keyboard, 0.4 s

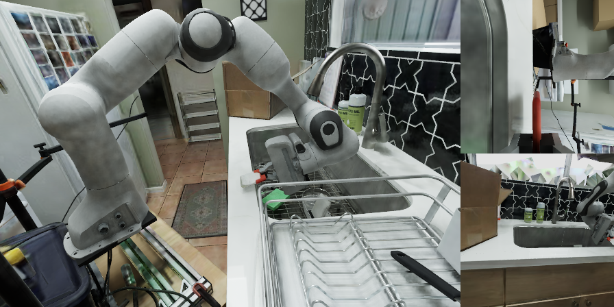R 62 385 618, -96 28 -1, -28 -96 0, 5. Camera 677, -5 44 90, 99 12 0

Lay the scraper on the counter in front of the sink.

> a8 f10 w1 j1 x4
